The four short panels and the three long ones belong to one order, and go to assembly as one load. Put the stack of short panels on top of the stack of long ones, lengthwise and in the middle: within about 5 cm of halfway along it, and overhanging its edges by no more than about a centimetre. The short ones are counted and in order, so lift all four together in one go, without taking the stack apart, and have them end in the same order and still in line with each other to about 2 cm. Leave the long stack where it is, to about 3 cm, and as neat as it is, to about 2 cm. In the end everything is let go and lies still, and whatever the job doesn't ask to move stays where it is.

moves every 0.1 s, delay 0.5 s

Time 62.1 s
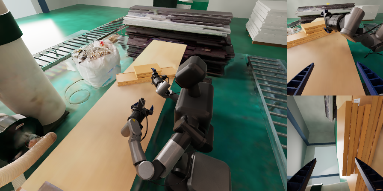C543 R520690539475510596503599490092e594719467 L505692431535524590593501463102e508680309

hold
hold
hold
hold
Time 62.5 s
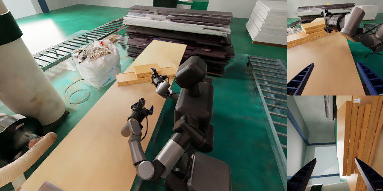C543 R520690539475510596503599490092e594719467 L505692431535524590593501463102e508680309

done
